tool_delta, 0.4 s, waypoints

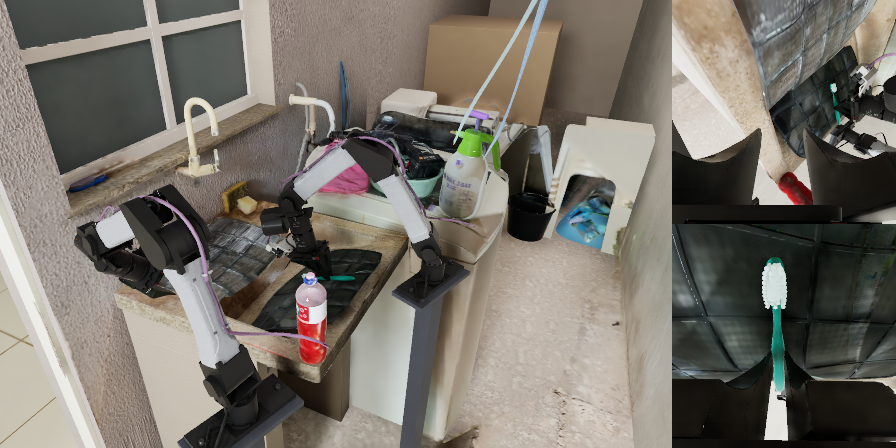R -26 791 1061, 24 97 -9, 46 -3 89, 11. L -387 700 908, 29 71 64, 44 -69 58, 43. Camera 795, 0 51 86, 100 0 0

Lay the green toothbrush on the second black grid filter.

R500492495503502502514 L500500500500500500501
